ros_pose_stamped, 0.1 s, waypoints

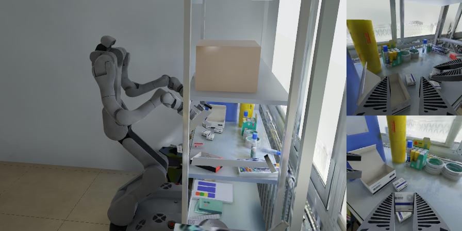R 360 8 90, 71 39 -59, 48 -88 0, 48. L 359 164 137, 76 -51 -41, -56 -83 0, 78. Base. Camera 307 -1879 828, -8 94 -34, 100 9 0
right_pose: {position: {x: 0.3599, y: 0.0083, z: 0.0902}, orientation: {x: -0.864, y: -0.223, z: -0.437, w: 0.111}}
right_gripper: {position: 0.0476}
left_pose: {position: {x: 0.3589, y: 0.1635, z: 0.1369}, orientation: {x: 0.803, y: -0.246, z: 0.519, w: 0.158}}
left_gripper: {position: 0.0781}
base: {forward: 0.0000, left: 0.0000, turn_left: 0.000}

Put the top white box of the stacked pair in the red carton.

right_pose: {position: {x: 0.3581, y: 0.0108, z: 0.0965}, orientation: {x: -0.865, y: -0.218, z: -0.437, w: 0.113}}
right_gripper: {position: 0.0036}
left_pose: {position: {x: 0.3593, y: 0.1635, z: 0.1368}, orientation: {x: 0.805, y: -0.243, z: 0.518, w: 0.155}}
left_gripper: {position: 0.0798}
base: {forward: -0.0005, left: -0.0003, turn_left: 0.000}
